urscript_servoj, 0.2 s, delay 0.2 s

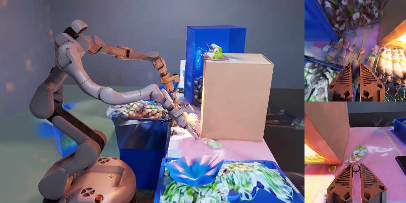R joints -14 -6 -26 -67 45 -51 -35, 751 -111 48, 67 0 -74, 0 -100 0, 29. L joints 5 63 50 -87 -121 47 54, 614 385 87, 41 7 -91, 27 -96 5, 30. Camera 637 -1707 850, -10 93 -34, 99 10 0
servoj([-0.2484, -0.1053, -0.4573, -1.1661, 0.7892, -0.8826, -0.6102]) # right
rq_move(193) # right
servoj([0.0840, 1.1060, 0.8741, -1.5255, -2.1159, 0.8138, 0.9342]) # left
rq_move(190) # left

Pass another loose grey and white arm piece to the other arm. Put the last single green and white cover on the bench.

servoj([-0.2253, -0.0736, -0.4983, -1.0361, 0.7508, -0.7813, -0.5530]) # right
rq_move(199) # right
servoj([0.0747, 1.2078, 0.8700, -1.6103, -2.2065, 0.8154, 0.8041]) # left
rq_move(196) # left
